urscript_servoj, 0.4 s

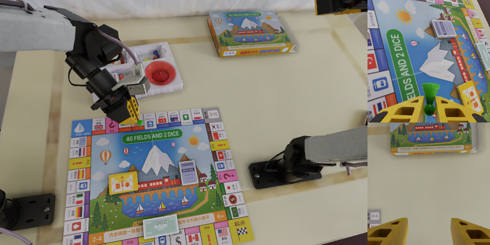R joints -13 77 97 -83 -5 -11, 277 -399 301, 46 -2 -89, -1 -100 1, 38. L joints -39 113 77 -64 51 65, 173 46 89, -57 -53 -63, -82 31 48, 8. Camera -78 6 558, 43 -16 -89, -16 -98 10
servoj([-0.2278, 1.3484, 1.6964, -1.4516, -0.0809, -0.1963]) # right
rq_move(151) # right
servoj([-0.6817, 1.9668, 1.3411, -1.1211, 0.8861, 1.1280]) # left
rq_move(233) # left

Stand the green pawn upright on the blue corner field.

servoj([-0.5635, 1.8694, 1.2147, -1.0556, 0.8376, 0.4887]) # left
rq_move(247) # left
